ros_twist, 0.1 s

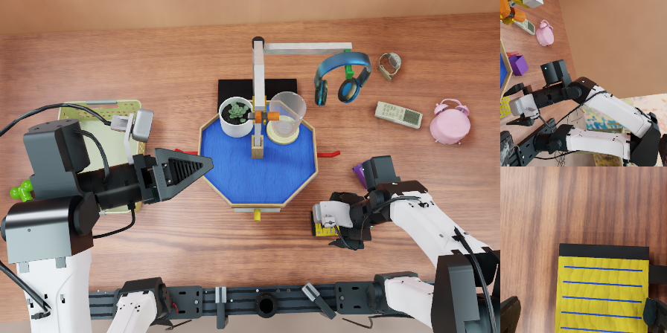R 164 -157 29, -8 49 -87, 100 3 -7, 82. L 201 110 391, 29 -92 -25, -23 -32 92, 93. Camera 33 31 895, 32 0 -95, -2 -100 -1

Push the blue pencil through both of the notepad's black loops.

right_twist: {linear: {x: 0.026, y: -0.023, z: 0.067}, angular: {x: 0.01, y: -0.13, z: 0.04}}
right_gripper: {position: 0.082}
left_twist: {linear: {x: 0.000, y: 0.000, z: 0.000}, angular: {x: 0.43, y: -1.36, z: -0.36}}
left_gripper: {position: 0.094}
